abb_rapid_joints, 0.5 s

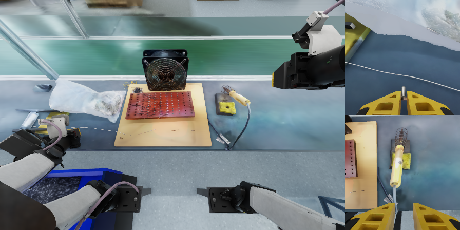R joints -13 77 99 -82 -6 -10, 281 -278 314, 51 -1 -86, -2 -100 0, 17. L joints 54 76 22 11 29 32, 244 435 60, 76 24 -60, 22 -97 -12, 4. Camera 45 4 550, 50 1 -87, 1 -100 -1
T_ROB_R: MoveAbsJ [-13.2,76.7,98.7,-81.9,-5.6,-10.3], vmax, fine, tool0;
T_ROB_R: g_MoveTo 16.7;
T_ROB_L: MoveAbsJ [54.3,75.8,21.8,10.9,28.9,32.1], vmax, fine, tool0;
T_ROB_L: g_MoveTo 4.3;

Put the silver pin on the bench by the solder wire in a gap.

T_ROB_R: g_MoveTo 17.7;
T_ROB_L: MoveAbsJ [24.8,85.9,58.3,-21.3,8.3,56.0], vmax, fine, tool0;
T_ROB_L: g_MoveTo 0.0;
